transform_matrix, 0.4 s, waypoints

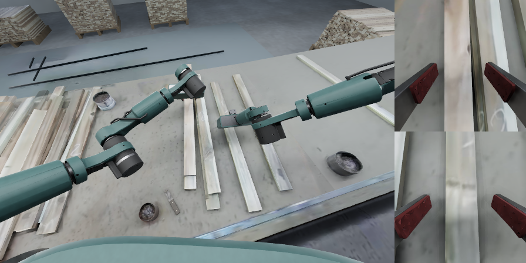R 645 -126 43, 48 9 -87, 17 -99 0, 75. L 788 81 71, 49 3 -87, 8 -100 1, 60. Base. Head 3 58. Camera 260 3 571, 54 4 -84, 4 -100 -3
right matrix: 0.863 0.169 0.477 0.645 0.147 -0.986 0.085 -0.126 0.484 -0.003 -0.875 0.043; gripper: 0.075
left matrix: 0.870 0.076 0.486 0.788 0.071 -0.997 0.029 0.081 0.487 0.010 -0.873 0.071; gripper: 0.060
base: 0.000 0.000 0.000
head: 0.051 1.009

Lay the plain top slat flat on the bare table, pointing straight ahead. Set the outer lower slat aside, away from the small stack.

right matrix: 0.862 0.170 0.477 0.644 0.147 -0.985 0.085 -0.126 0.484 -0.003 -0.875 0.018; gripper: 0.073
left matrix: 0.871 0.084 0.485 0.789 0.075 -0.996 0.038 0.085 0.486 0.003 -0.874 0.037; gripper: 0.058
